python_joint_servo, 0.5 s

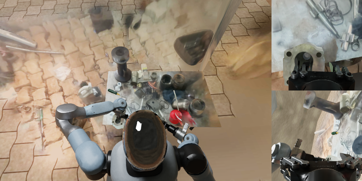R joints -96 64 36 111 77 -36 -29, 335 -123 218, 65 75 -13, 15 -29 -95, 104. L joints -15 -54 78 -96 -140 36 -58, 396 117 65, 0 0 -100, -31 -95 0, 54. Camera -104 27 1370, 51 -2 -86, -7 -100 -2
right.servo_j([-1.684, 1.122, 0.636, 1.938, 1.348, -0.624, -0.514])
right.gripper.move(0.104)
left.servo_j([-0.261, -0.944, 1.355, -1.670, -2.438, 0.627, -1.005])
left.gripper.move(0.054)

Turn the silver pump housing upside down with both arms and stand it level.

left.servo_j([-0.287, -0.952, 1.387, -1.657, -2.448, 0.626, -0.986])
left.gripper.move(0.000)
